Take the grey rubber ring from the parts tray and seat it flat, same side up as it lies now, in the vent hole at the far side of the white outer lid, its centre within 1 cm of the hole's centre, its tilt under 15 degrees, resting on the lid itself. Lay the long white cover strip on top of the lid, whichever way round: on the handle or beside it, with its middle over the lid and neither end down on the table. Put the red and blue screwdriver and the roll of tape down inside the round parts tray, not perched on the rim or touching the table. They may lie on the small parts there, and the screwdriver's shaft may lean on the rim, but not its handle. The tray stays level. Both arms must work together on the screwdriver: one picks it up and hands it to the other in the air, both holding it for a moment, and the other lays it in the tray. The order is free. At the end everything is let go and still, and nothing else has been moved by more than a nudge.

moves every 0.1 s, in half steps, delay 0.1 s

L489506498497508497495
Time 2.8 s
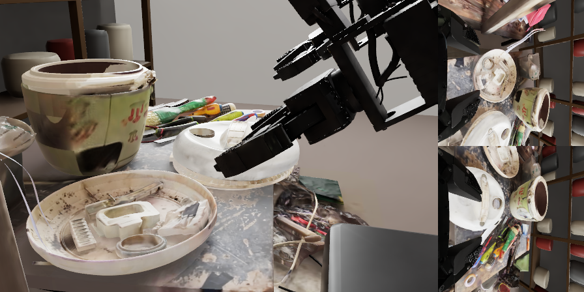C521 R526548481417555511512498599082e657481460 L499551372424557532539500592082e619482320

L479512495494514494495
L454514489486526490486e413538434
L438522486481538483487e372546416
L421520481478546485479
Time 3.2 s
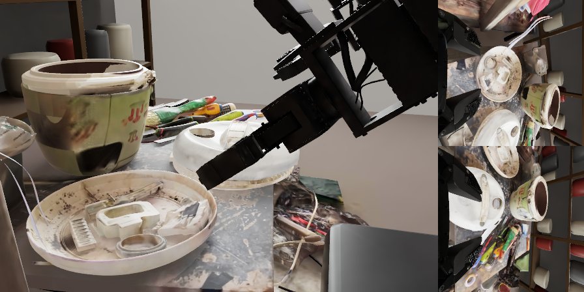C521 R526548481417555511512498599082e657481460 L494557371438568540555502583073e604486311

L416524479477546483484
L414528480476548481478
L415528482476548481484
L423532485477546483479
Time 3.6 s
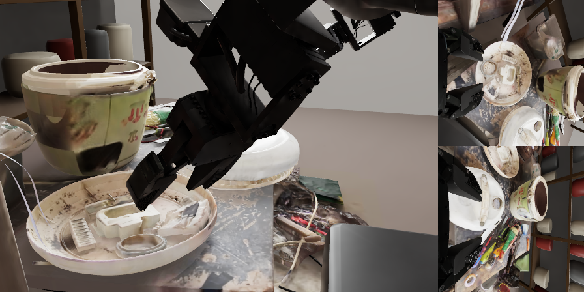C521 R526548481417555511512498599082e657481460 L479564367465582545581503559049e570489299

L428536490477546483485
L444538499479540484483
L453534506483532489489
L472524510489522493490
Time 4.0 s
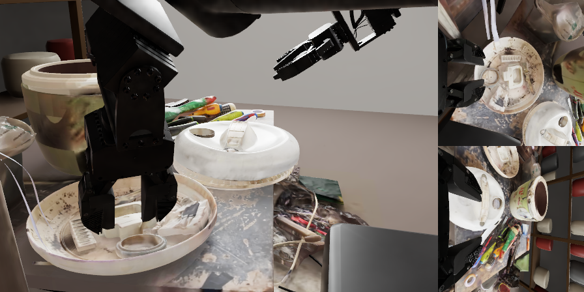C521 R526548481417555511512498599082e657481460 L469572366488591540594498533031e544486299

L482516509492514494494
L491508505497506497500
L495502504
hold
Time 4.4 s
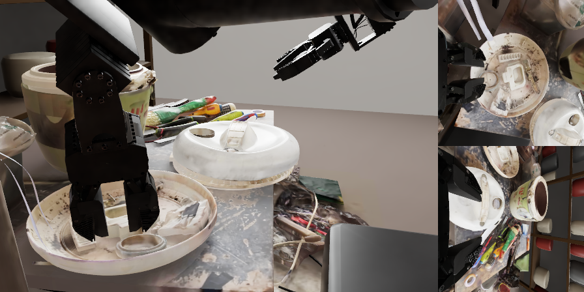C521 R526548481417555511512498599082e657481460 L467574367492592537596497528026e537486303

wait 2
L493508505500508500500
L486516509502516499500
L488528513500514500500
L492534513500508500500
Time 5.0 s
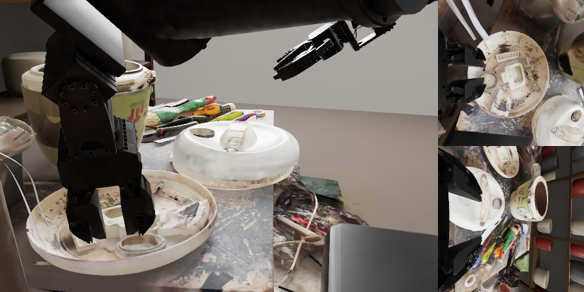C521 R526548481417555511512498599082e657481460 L465577368495592538598497521026e535487305

L499534515
L500530511
L500524511
L499522509
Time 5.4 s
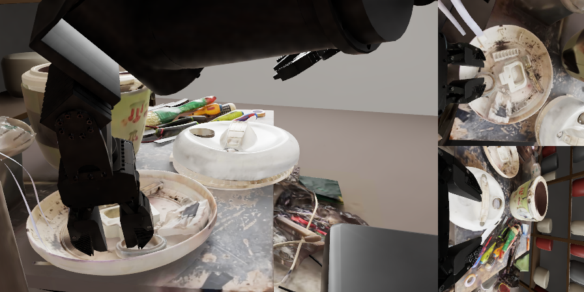C521 R526548481417555511512498599082e657481460 L465583371496592539598496519026e534489309

L498512505498500501474
L498504501498500501474
L498500501500500500482
L497500499500500500491
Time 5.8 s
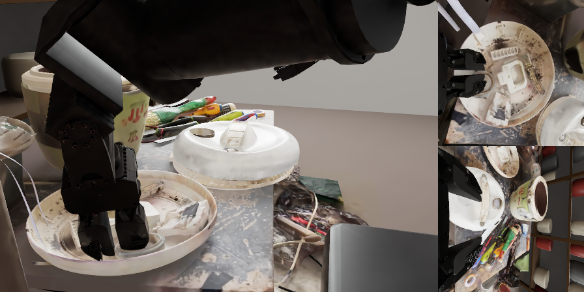C521 R526548481417555511512498599082e657481460 L465585372496592538598496519010e533490310

L498498501500500500491
L500498500500500500491
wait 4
L501478502500498500491
L502456506503496501491
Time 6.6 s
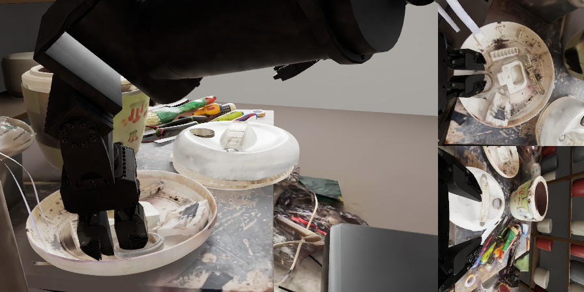C521 R526548481417555511512498599082e657481460 L465584372496592538598496520010e534489309

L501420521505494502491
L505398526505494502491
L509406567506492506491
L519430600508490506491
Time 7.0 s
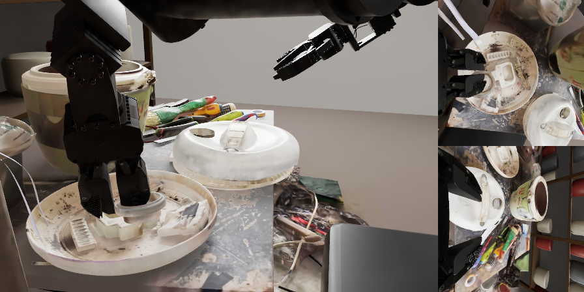C521 R526548481417555511512498599082e657481460 L465566377491591540597498525010e534489309

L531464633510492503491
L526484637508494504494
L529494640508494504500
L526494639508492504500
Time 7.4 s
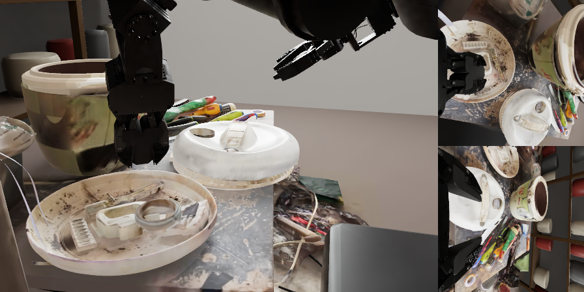C521 R526548481417555511512498599082e657481460 L471562401488589544595498530000e533495318

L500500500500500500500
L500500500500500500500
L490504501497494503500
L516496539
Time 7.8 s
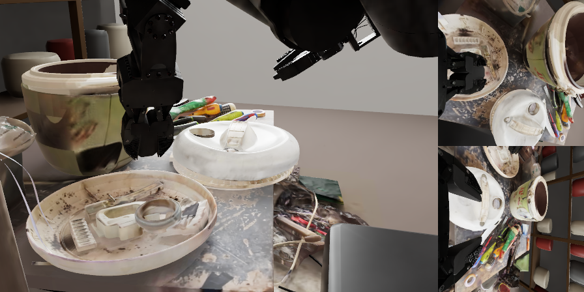C521 R526548481417555511512498599082e657481460 L472562408485589544594499533000e533499324

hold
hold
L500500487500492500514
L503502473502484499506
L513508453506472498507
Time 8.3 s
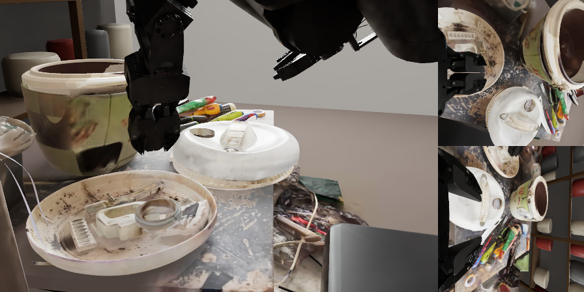C521 R526548481417555511512498599082e657481460 L472562408483588544593499538005e537501326

L518512436508462497500
L522518420509454497509
L523520415509450497508
L523524415509450497511
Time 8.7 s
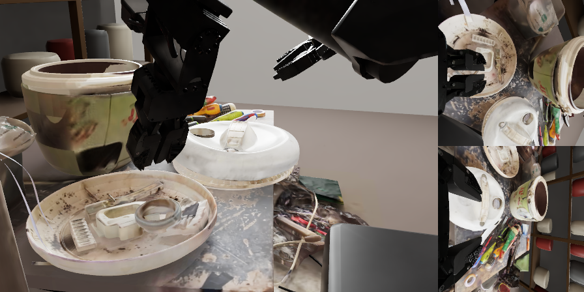C521 R526548481417555511512498599082e657481460 L475564394470585542577496564011e554506325

L519526421508454497508
L513528434506462498509
L507528449506468498506
L503522467504478499506
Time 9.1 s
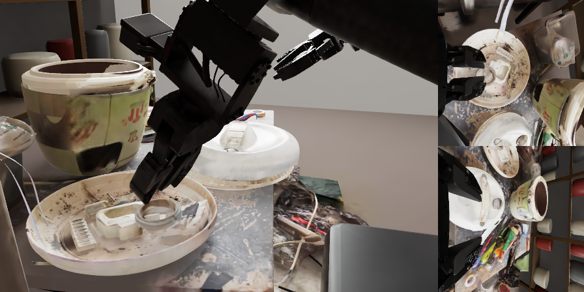C521 R526548481417555511512498599082e657481460 L477568381460584537557491582021e571510329

L503516478502486499500
L500508489502494499500
L502504495e502498493
hold
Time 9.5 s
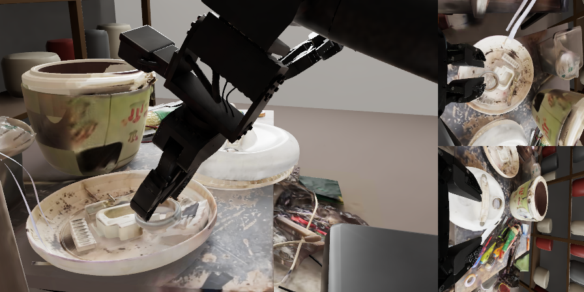C521 R526548481417555511512498599082e657481460 L477570378458584535552490585024e575510332

hold
hold
hold
L491518505
L483534510
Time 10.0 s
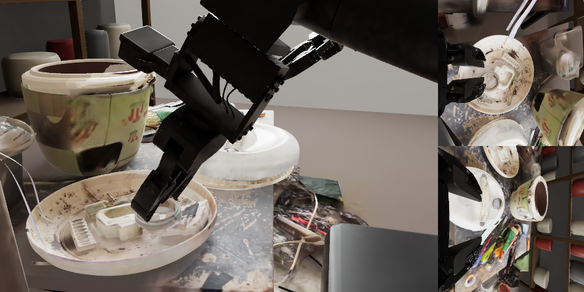C521 R526548481417555511512498599082e657481460 L477572378458584535551490585024e575510331

L480540516
L479536518
L483530517
L486524514
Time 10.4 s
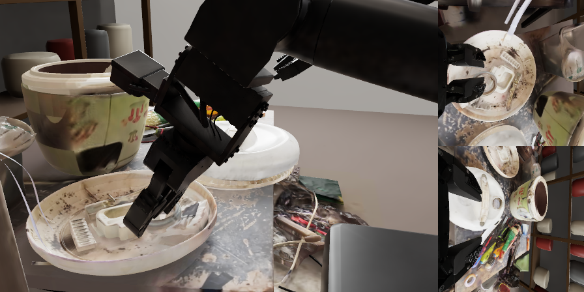C521 R526548481417555511512498599082e657481460 L473579381458584535551490585024e572511333

L492512507500500500476e488498491
L497502503500500500476e492496488
L498498501500500500483
L499500503500500500491
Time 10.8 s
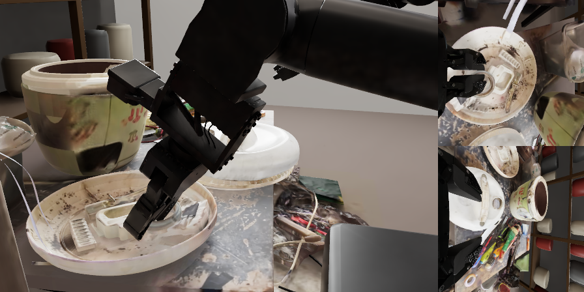C521 R526548481417555511512498599082e657481460 L472581381458584535551490585010e570511332

L499500503500500500491
L499500503500500500491
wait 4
L501478504500504500491
L501456508499506503491
L499422528499514504491
L505402543499520504491
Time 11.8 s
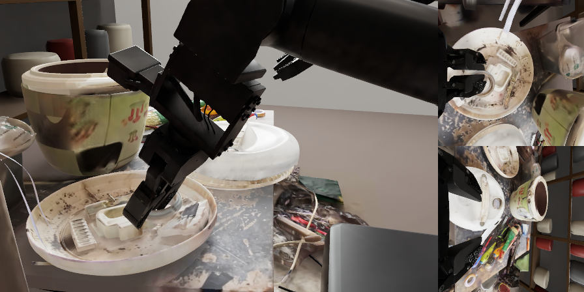C521 R526548481417555511512498599082e657481460 L473573384460584536555490583010e567511332

L504418583498524507491
L507450614498526507491
L516476634499526504491e443506542
L514488635498522505491
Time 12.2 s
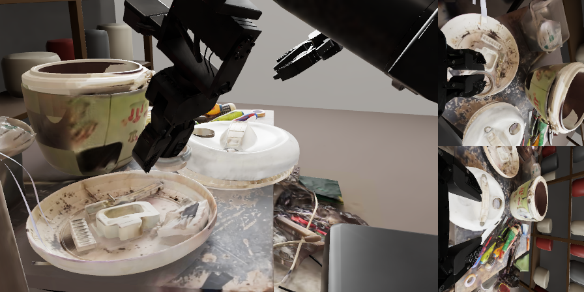C521 R526548481417555511512498599082e657481460 L475562404463583542569494572010e558511336

L519496637499522503491
L518496640499524503491
L514496635498524505491
L514494635498522505491
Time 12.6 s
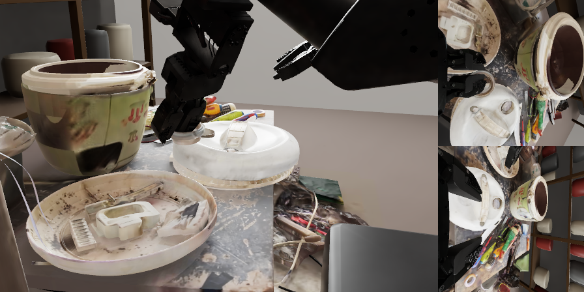C521 R526548481417555511512498599082e657481460 L478562428468583546578496562010e550511347

L515496633499522504491
L514500629499522504491e440476564
L509516603498518505491e447476547
L506524581497516503491
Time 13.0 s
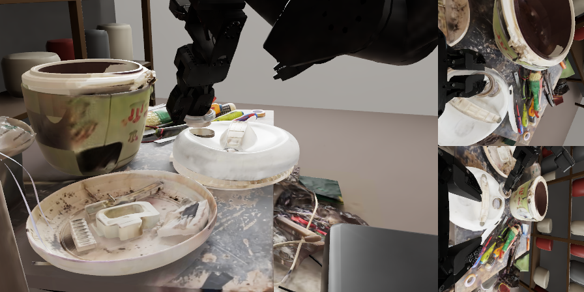C521 R526548481417555511512498599082e657481460 L482563457473583550587499549009e540508361

L506528551498510501491
L503522533501508502491
L500514513e485492499
L499504504e486494497
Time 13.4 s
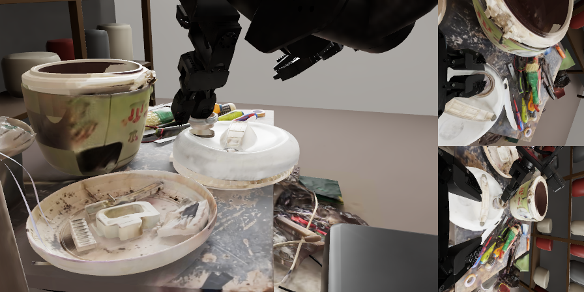C521 R526548481417555511512498599082e657481460 L483567464476583550590500544009e536506366

L495500498
hold
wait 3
L499510503
L497522503
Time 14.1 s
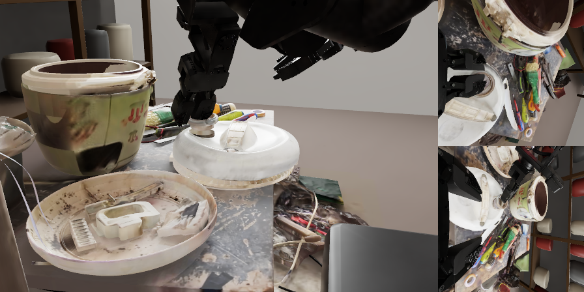C521 R526548481417555511512498599082e657481460 L483568465475583551590500543009e534505365

L500528500
L500522500
L502520499e483492493
L502520499e480492490
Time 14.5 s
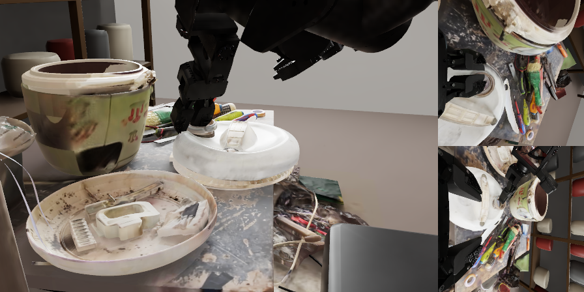C521 R526548481417555511512498599082e657481460 L483572465476583551590500544009e534505365

L497510497
hold
hold
hold
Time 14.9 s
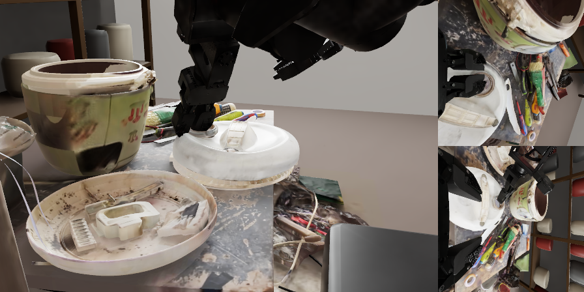C521 R526548481417555511512498599082e657481462 L483574465476583551590500543009e532504364

R502504512499496498500 L500500500500500500514
R502506523501492497500 L500500500500500500512
R504512552504486494495e499496585 L501480496500498500510
R506518566503480490494e494494608 L503460490
R508522595509472488489 L509432478505494496500e494500470
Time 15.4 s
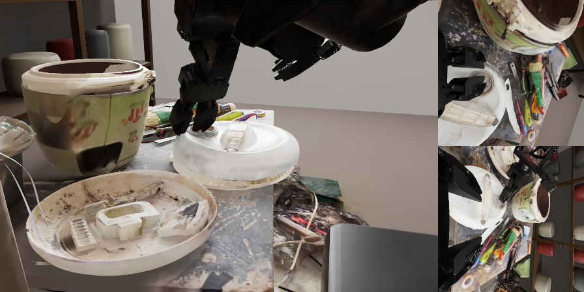C521 R526550486418558504504499600081e657481470 L483571464475583550590500544019e533505363

R509524603506468487491 L514416463510488492500e505506460
R508526618508468487487 L513426447521476486508
R508524618506468487491 L516444439531466480507
R508528616506468487488 L522464426532460476510
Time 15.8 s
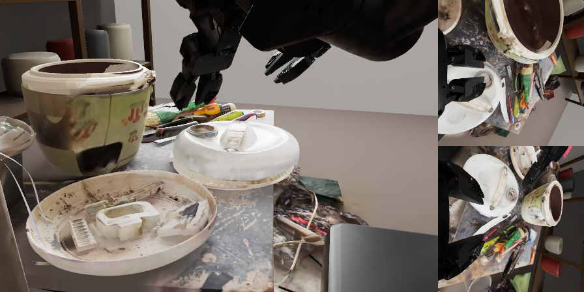C521 R529555505425565486479497598069e651479492 L485555457474578556584489554023e537507355

R508530616506468487491 L521466427532460476507e597524433
R507538608506468487487 L521466429532460478510e593514433
R506548606506466487491 L517466428531460478507
R503560580503470486489 L523468432531462478509
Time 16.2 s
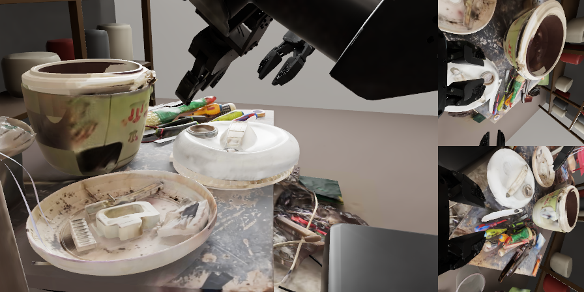C521 R530563528439573468451497587054e637477511 L489545442467567567559460570034e559512342

R499568564503474486492 L519466434531462478507e599492450
R496562537503478490492 L516474439525468480508e579484446
R496554529504484492494 L515480446520474484506
R495538515500488494495 L512486462515482488505
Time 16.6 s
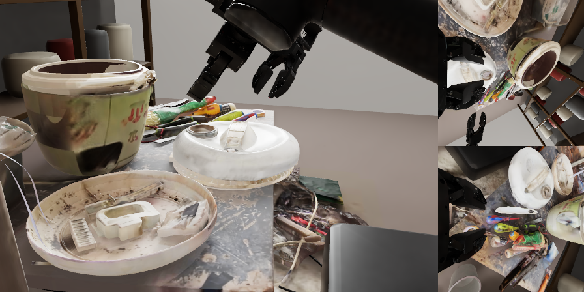C521 R530573537449577462439499579046e624479520 L492539432460559570539441571041e574511334

R494524513501492496500 L510490473510486492500e530484466
R496512508 L505492485507492495500e509486461
R500504500 L509500490503496497500
L505500496
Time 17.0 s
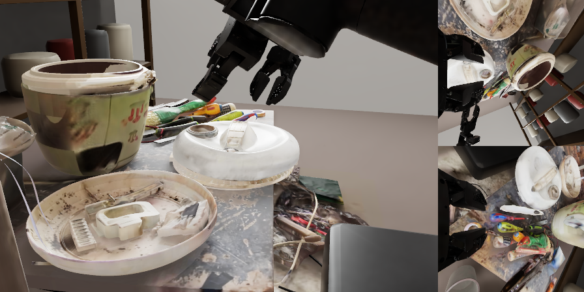C521 R529578539453579460435500576043e617482520 L493537427457556571529434570044e581508329

hold
hold
hold
R494514489500502500500
R486528479
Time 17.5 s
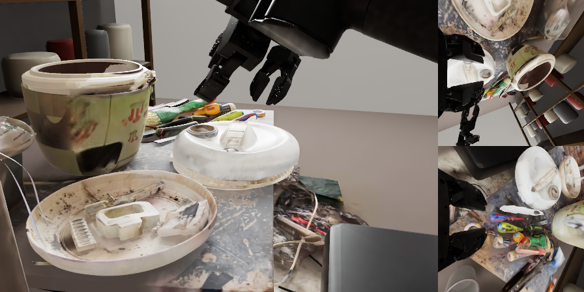C521 R529578539453579460435500576043e617482520 L493537427457556571529434570044e581508329

R480536473
R477536478500502500500
R477528483
R480522486
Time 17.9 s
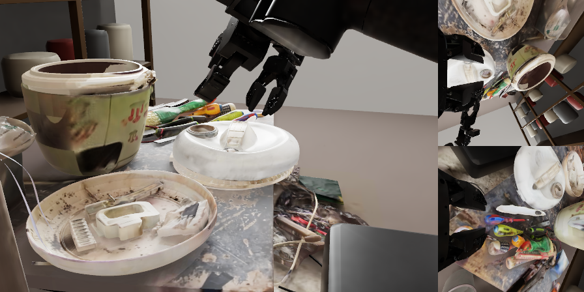C521 R525585534453579460435500576043e614486518 L493537427457556571529434570044e582508329

R481512490
R481506490
R487502494501502502470
R492500496501500502470
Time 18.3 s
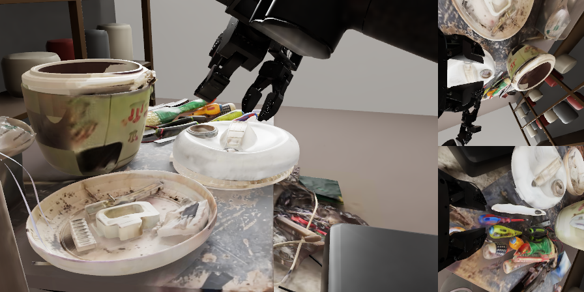C521 R522587531452579461436500577037e612489516 L493537427457556571529434570044e582508329

R500500500500500500476
R500500500500500500485
R500500500500500500485
R500500500500500500485
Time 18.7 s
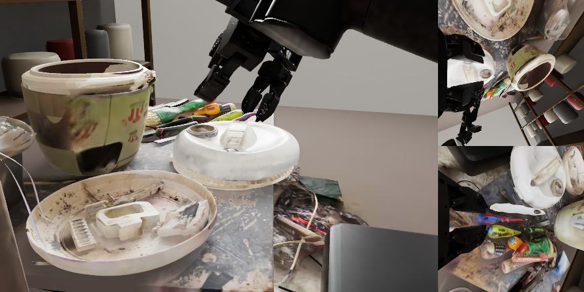C521 R522587531452579461436500577029e613488517 L493537427457556571529434570044e582508329

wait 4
R501480502
R503462503
R503442508
R504436505
R501450504
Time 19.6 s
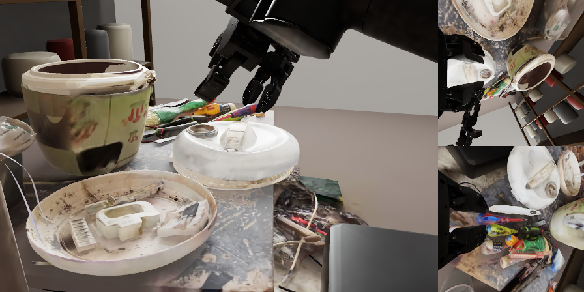C521 R523579532453579461436500577029e616485519 L493537427457556571529434570044e582508329

R501466502
R502484499
R501492502
hold
